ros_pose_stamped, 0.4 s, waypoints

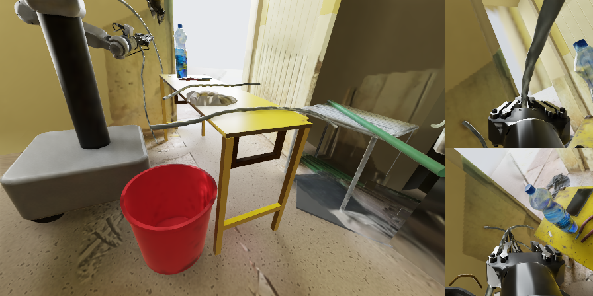R 371 193 305, 12 86 -50, 53 -48 -70, 41. L 365 394 233, 67 71 21, 73 -58 -36, 13. Camera 176 -1029 199, 42 78 -47, 90 -43 7
right_pose: {position: {x: 0.3710, y: 0.1934, z: 0.3048}, orientation: {x: -0.839, y: -0.210, z: -0.190, w: 0.464}}
right_gripper: {position: 0.0411}
left_pose: {position: {x: 0.3652, y: 0.3943, z: 0.2328}, orientation: {x: -0.612, y: -0.134, z: -0.646, w: 0.436}}
left_gripper: {position: 0.0128}

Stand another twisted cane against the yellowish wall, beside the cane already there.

right_pose: {position: {x: 0.3913, y: 0.1139, z: 0.2399}, orientation: {x: -0.863, y: -0.211, z: -0.267, w: 0.374}}
right_gripper: {position: 0.0414}
left_pose: {position: {x: 0.2945, y: 0.4569, z: 0.1115}, orientation: {x: -0.742, y: -0.236, z: -0.504, w: 0.373}}
left_gripper: {position: 0.0000}
